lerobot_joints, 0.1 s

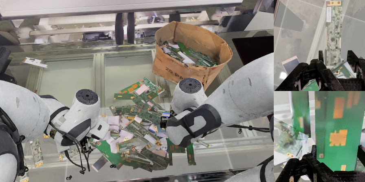R joints 10 -3 17 -167 1 164 30, 303 -157 46, 0 0 -100, 11 99 0, 74. L joints -22 -9 3 -171 24 150 30, 262 243 51, -9 24 -97, 95 31 -1, 47. Camera -68 42 950, 54 -5 -84, -9 -100 0
{"right_j1.pos": 10.0, "right_j2.pos": -2.7, "right_j3.pos": 16.8, "right_j4.pos": -167.1, "right_j5.pos": 1.0, "right_j6.pos": 164.1, "right_j7.pos": 29.6, "right_grip.pos": 84, "left_j1.pos": -21.6, "left_j2.pos": -9.4, "left_j3.pos": 3.3, "left_j4.pos": -170.6, "left_j5.pos": 23.8, "left_j6.pos": 149.6, "left_j7.pos": 29.7, "left_grip.pos": 54}

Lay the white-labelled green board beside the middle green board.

{"right_j1.pos": 10.0, "right_j2.pos": -2.8, "right_j3.pos": 16.8, "right_j4.pos": -167.1, "right_j5.pos": 1.1, "right_j6.pos": 164.1, "right_j7.pos": 29.6, "right_grip.pos": 38, "left_j1.pos": -21.3, "left_j2.pos": -8.2, "left_j3.pos": 2.5, "left_j4.pos": -169.9, "left_j5.pos": 25.3, "left_j6.pos": 149.2, "left_j7.pos": 27.8, "left_grip.pos": 54}
